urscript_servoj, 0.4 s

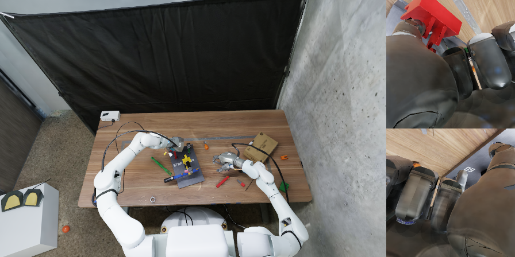R joints -55 -52 -12 -107 -19 15 33, 487 -150 107, -7 37 -93, -96 -28 -4, 43, tips -45 -139 233, -42 -192 235, -13 -144 130, 6 -146 130, 25 -150 123. L joints -18 43 77 -84 72 -53 -10, 615 116 140, 50 29 -81, 22 -95 -21, 19, tips -34 149 233, -36 178 234, -12 143 138, 9 144 134, 28 149 125. Camera -86 2 1391, 56 -1 -83, -4 -100 -2
servoj([-0.9647, -0.9155, -0.2008, -1.8646, -0.3365, 0.2538, 0.5803]) # right
rq_move(139) # right
set_thumb([-0.045, -0.139, 0.233]) # right
set_index([-0.042, -0.192, 0.235]) # right
set_middle([-0.013, -0.144, 0.130]) # right
set_ring([0.006, -0.146, 0.130]) # right
set_little([0.025, -0.150, 0.123]) # right
servoj([-0.3172, 0.7519, 1.3379, -1.4742, 1.2535, -0.9177, -0.1676]) # left
rq_move(204) # left
set_thumb([-0.034, 0.149, 0.233]) # left
set_index([-0.036, 0.178, 0.234]) # left
set_middle([-0.012, 0.143, 0.138]) # left
set_ring([0.009, 0.144, 0.134]) # left
set_little([0.028, 0.149, 0.125]) # left

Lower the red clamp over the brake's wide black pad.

rq_move(132) # right
set_index([-0.042, -0.191, 0.235]) # right
servoj([-0.2826, 0.8167, 1.3259, -1.5717, 1.2737, -0.8618, -0.1554]) # left
rq_move(255) # left
set_index([-0.035, 0.178, 0.234]) # left
